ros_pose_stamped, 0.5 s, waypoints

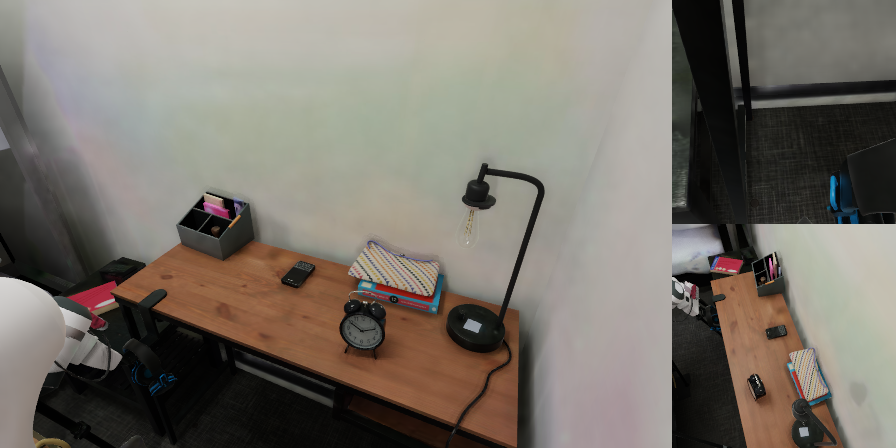R 359 378 -150, 46 -10 -88, -14 -99 4, 25. Camera -27 -389 643, 80 32 -51, 37 -93 -1
pose: {position: {x: 0.3589, y: 0.3782, z: -0.1495}, orientation: {x: 0.968, y: -0.063, z: 0.238, w: 0.037}}
gripper: {position: 0.0254}

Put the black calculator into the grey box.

pose: {position: {x: 0.3361, y: 0.3801, z: -0.1346}, orientation: {x: 0.977, y: -0.065, z: 0.200, w: 0.043}}
gripper: {position: 0.0263}
